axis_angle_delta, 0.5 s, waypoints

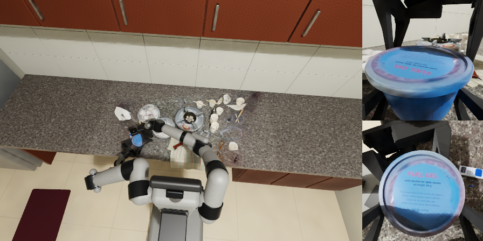R 381 271 134, -25 43 -87, 87 49 -1, 85. L 367 292 97, 74 -67 10, -67 -74 0, 71. Camera -149 -26 1298, 51 3 -86, 8 -100 1

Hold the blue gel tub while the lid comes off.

right position: 0.2 -0.1 1.9; rotation: 0.38 0.33 -0.86 0.5; gripper: 6.2
left position: 0.0 -0.1 0.2; rotation: 0.02 0.14 -0.99 0.5; gripper: 5.5
